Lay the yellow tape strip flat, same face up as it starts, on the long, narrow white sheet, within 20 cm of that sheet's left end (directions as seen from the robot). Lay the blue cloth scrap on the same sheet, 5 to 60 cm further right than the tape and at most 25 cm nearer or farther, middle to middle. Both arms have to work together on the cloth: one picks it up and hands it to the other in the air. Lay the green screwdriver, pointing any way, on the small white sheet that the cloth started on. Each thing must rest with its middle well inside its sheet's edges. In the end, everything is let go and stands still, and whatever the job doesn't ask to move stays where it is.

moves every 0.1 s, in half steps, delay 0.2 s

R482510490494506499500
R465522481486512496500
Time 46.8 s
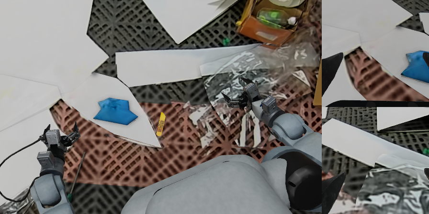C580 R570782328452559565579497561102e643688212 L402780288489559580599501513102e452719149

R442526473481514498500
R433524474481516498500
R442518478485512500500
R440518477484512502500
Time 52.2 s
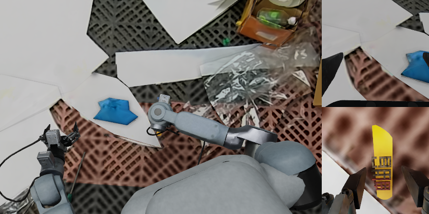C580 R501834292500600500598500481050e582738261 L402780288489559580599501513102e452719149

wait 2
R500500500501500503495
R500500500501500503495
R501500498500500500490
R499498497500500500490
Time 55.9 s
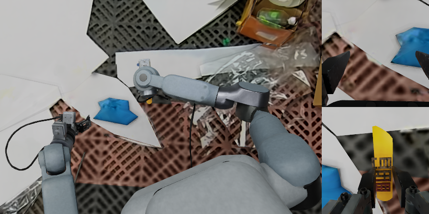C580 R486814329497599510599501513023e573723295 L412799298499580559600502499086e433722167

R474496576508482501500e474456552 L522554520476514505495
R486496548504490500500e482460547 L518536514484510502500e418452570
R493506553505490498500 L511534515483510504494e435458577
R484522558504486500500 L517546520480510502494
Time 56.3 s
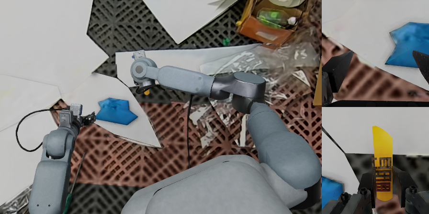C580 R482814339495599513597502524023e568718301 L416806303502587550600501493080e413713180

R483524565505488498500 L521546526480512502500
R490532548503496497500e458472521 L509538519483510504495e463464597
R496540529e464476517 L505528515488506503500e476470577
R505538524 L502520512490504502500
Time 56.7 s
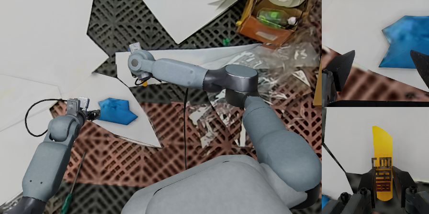C580 R478819349494599516595501532023e562714306 L421814307505592538599500486074e403706197

R503530519 L502516510492504503500
R500520515 L504514506493504501500e493486536
R502516512 L501508503
R501514507e487486510 L495502502
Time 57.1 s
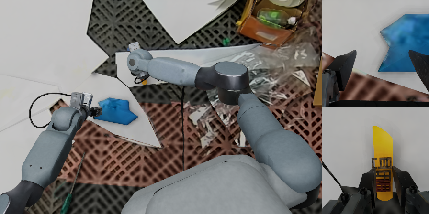C580 R477826353495599516595500532023e555711307 L422818309505595532599500483071e400702208

R502514505e488484512
R502512510 Le486476518
R502512510 Le484470522
R499512506 L493500497
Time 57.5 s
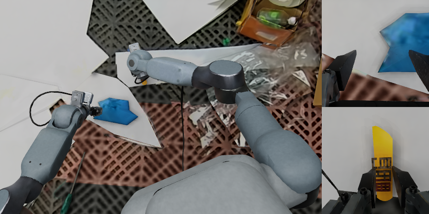C580 R477829353495599516595500532023e552710307 L423819309506595531598500482071e399701211

R500508504
R501504503
hold
hold
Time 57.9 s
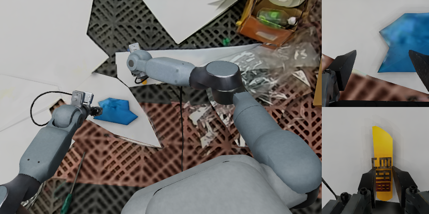C580 R477831354495598517595500532023e550710307 L422819309505595530598500482071e398698213

hold
hold
hold
hold
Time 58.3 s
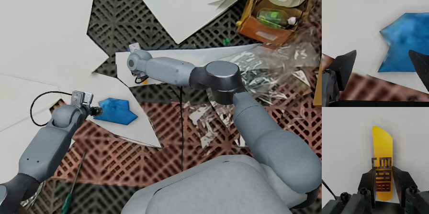C580 R477831354495598517595500532023e550710307 L422819309505595530598500482071e398698213

R500500500500498500522
R500498500500498500522
R500498500500500500516
hold
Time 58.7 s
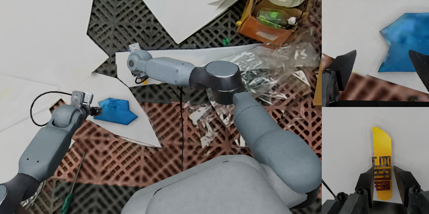C580 R477831354495599516595500532034e550710307 L422819309505595530598500482071e398697213

hold
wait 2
R502476501500500500508 L503514503500502500491
R502454501500500500508 L506528507500504500491
R505436498507490505513 L506542507500506500482
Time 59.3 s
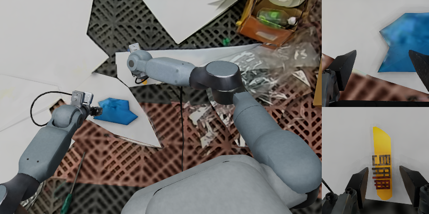C580 R478830354495599516595499532045e552710307 L422819309505595531598500482069e398698214

R509434489509482508509 L504544506500506500486e509504534
R508458486507486505505 L500532500499502502491e502494531
R504466484507486505508e540472524 L496522498499502502493
R508466486507484505507e541468526 L497518501499502502495
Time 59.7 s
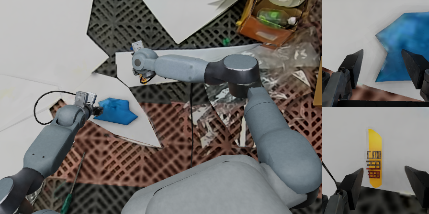C580 R481819353492598520592500539059e565706312 L424827311507595531598500479050e400699218

R516468494507484503505 L497518501
R508474491506488502500 L501514503
R502482490504492502500 L500512500e498490519
R502486494504494502500 L501512498e498488521
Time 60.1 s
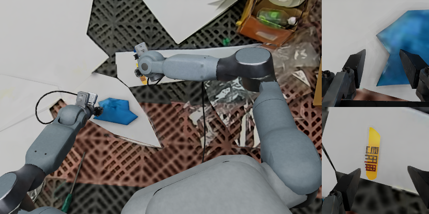C580 R483814352488597523588500547065e572702315 L424829312506595531598501478046e400699221

R505488498504494502500e513476514 L496512498
R506488496504494502500e513472516 L498514499
R505486498504492502500 L500514500
R504486495503492503500 L501516498
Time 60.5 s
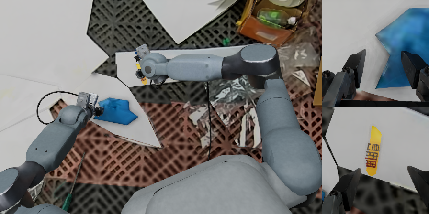C580 R484811351486596525586500550065e576700317 L424831311506595531597501478046e400698224

R506488496504494502500 L501514498e502496516
R502494496 L499510497e500492515
L496502500
hold
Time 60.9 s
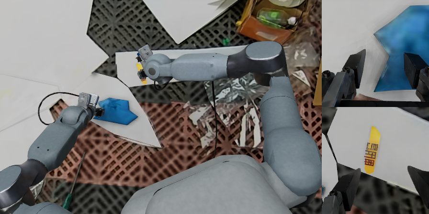C580 R486808350484595526584500554065e578697318 L424834311507595531598500478046e401699225

hold
hold
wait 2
L500502500500500500460
L500502500500500500460
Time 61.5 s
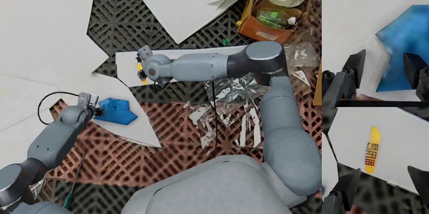C580 R486808350484595526584499554065e578697318 L424834311506595531597501478046e401698226

L500500500500500500466
L502500501500502500486
L503500499500502500492
L500500500500500500492
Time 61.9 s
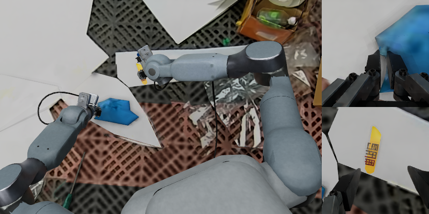C580 R486808350483595526584499554065e578697318 L424834311506595530597501478009e401698226

L499500502500500500492
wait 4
R501494494502492505500 L500472500
R503488488504484510500 L502446501
R508484477505478515500 L516436504501508498492
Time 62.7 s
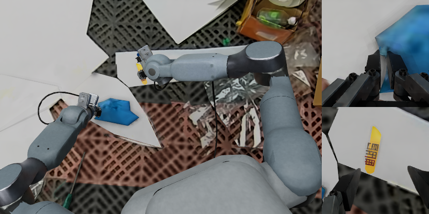C580 R485808350482595527583500555065e580697318 L424833311506595530597501477009e401697226

R507480473506472518500 L531438504501518498492
R507478468505468519500 L537450500501530498492
R507478468507468520500 L536460498501536498492e485454520
R509478469507470518500 L535464495500536500492e486454527
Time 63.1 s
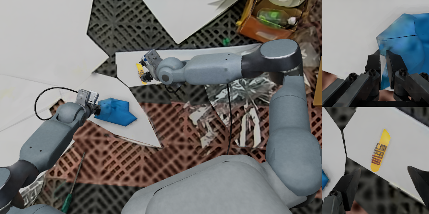C580 R486804347467591527572506569065e590693318 L427822312509595529595500468009e397691225

R510480465507470518500 L534464497499538502492
R509478469507468520500 L540462498500538500492
R511480470505468519500 L539462499500536500492
R511478474507470518500 L542462498500536500492
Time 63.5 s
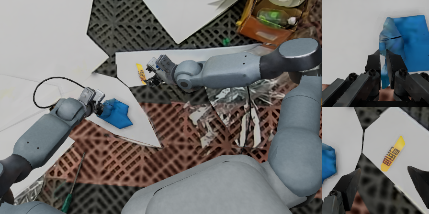C580 R486799341448582522552510585066e601688317 L434814312517595526583500444009e394683229

R512478472507470518500 L544464499501538498492
R511480470507470518500 L542464498501538498492
R511482474507470518500 L540464498500536500492e503460534
R512482477507470518500 L540462498500536500492e504460536
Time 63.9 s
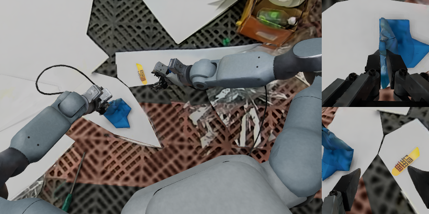C580 R487794335432572513529511595066e609684315 L442807312524595520565500424009e394677234

R515482480507472518500 L540462498502538501492
R513492490502484510500 L522478499500522500492
R512494492503486508500e513504490 L522482499500518500492
R506486485506480511500e511506489 L523480497500522500492
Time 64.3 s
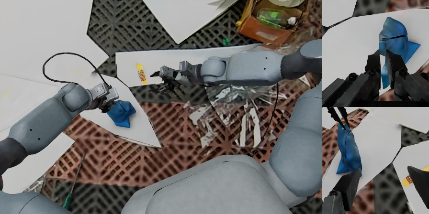C580 R488790330421562501507508599066e613682314 L450800312528595514544501410009e395670240

R509488489504484510500 L525478498500522500492
R508486486505480515500 L524480499500522500492
R509482480507472518500 L523480497500522500492
R512492488506478511500 L514486497500512500492
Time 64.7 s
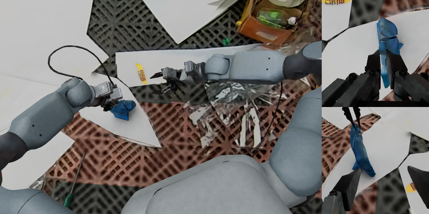C580 R489786326417555492493504600066e614683313 L454796312529595510531501405009e396667243

R508496491503486508500 L505496498
R507494490503490508500 L502502496
R505500493501494503500 L502502496
R503504497 L502500496
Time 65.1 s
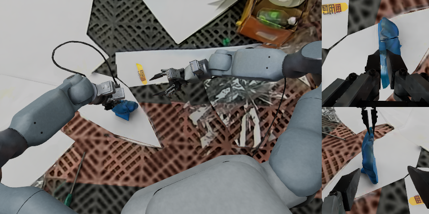C580 R490783323414547481478498597066e613683313 L457794312530595508524501403009e397665245

L502500496
hold
hold
hold
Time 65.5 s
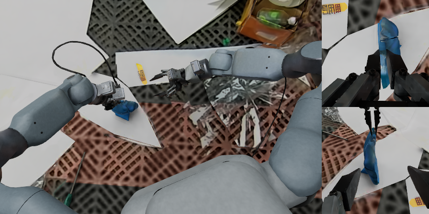C580 R490783323414547480477498597066e613683313 L457794312530595508523501403009e397665245

hold
L499478506
L497456512
R480504496 L495436522
R463510491 L496428524
R469506491 L499450517
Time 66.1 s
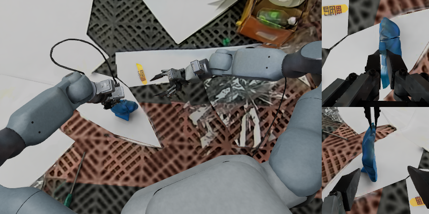C580 R490784323414547480476499597066e613684313 L456789312530595507523500403009e396662245

R460508492 L500460515
R442512493 L498460510
R445506487 L498462514
R452506490e475526498 L498480510
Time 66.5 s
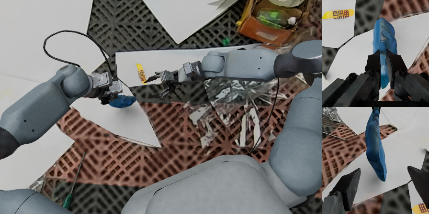C580 R482786321414547480476499597066e608687314 L456779315530595507523500403009e395657244

R449508493e473530497 L501494503
R457500493
R466498494
R468502499
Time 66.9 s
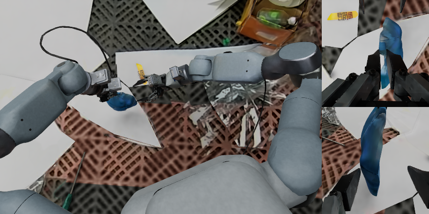C580 R471787318414547479476499597066e601692315 L456775316530595507523500403009e395655243

R464498493
R473498497
R480500500
R480500500
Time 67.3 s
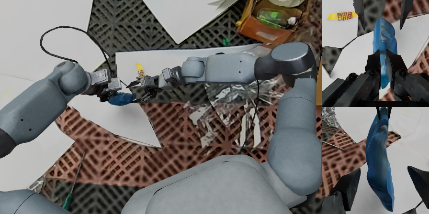C580 R465787317414547479476499597066e597693316 L456775316530595507523500403009e395655243

R483500499
R485500500
R485500500
R483498499
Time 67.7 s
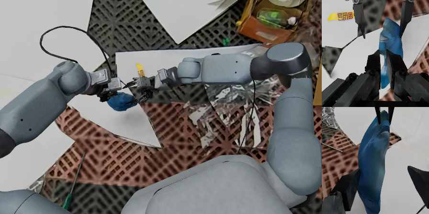C580 R461787316414547479476499597066e594694316 L456775316530595508523500403009e395655243

R487498499
R493498501500502500460
R497500503500502500460
R497498501501500503460
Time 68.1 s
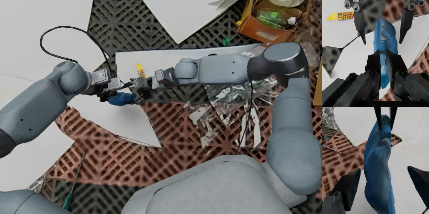C580 R459788315414547480476499597060e593695316 L456775316530595508523500403009e395655243

R497498501501500503464
R499498502500500500476
R500498500500500500490
R499498497500500500491
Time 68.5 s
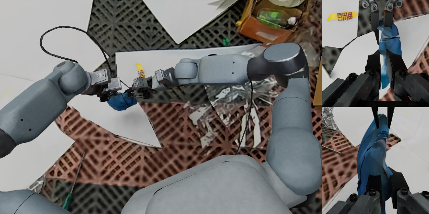C580 R459788316414547480477498597010e593695316 L456775316530595507523500403009e395655243

R499498497500500500491
hold
hold
hold
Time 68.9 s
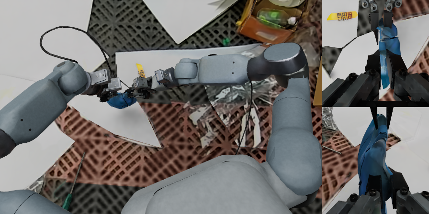C580 R459788316414547480477499597010e593695316 L456775316530595507523500403009e395655243

hold
L499500502500500500537
L499500502500500500537
L498500499500500500529
